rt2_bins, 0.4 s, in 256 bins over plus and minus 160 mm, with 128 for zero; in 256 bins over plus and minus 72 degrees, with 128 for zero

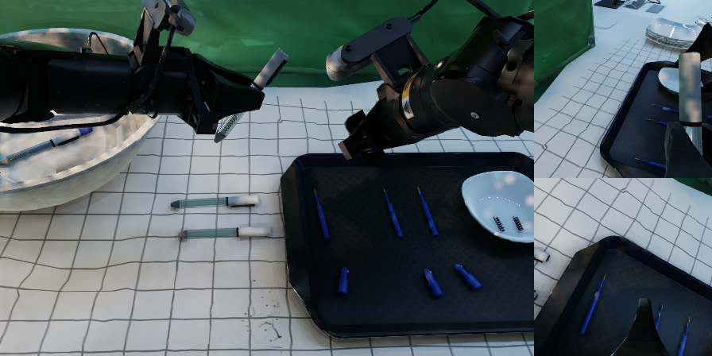R 409 -98 174, 64 7 -77, 44 -85 28, 56. L 411 57 219, 34 -89 -29, -92 -38 9, 13. Camera 9 48 518, 67 -3 -74, -1 -100 3

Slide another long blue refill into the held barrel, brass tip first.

0 123 140 104 138 146 108 112 128 128 128 128 128 128 255
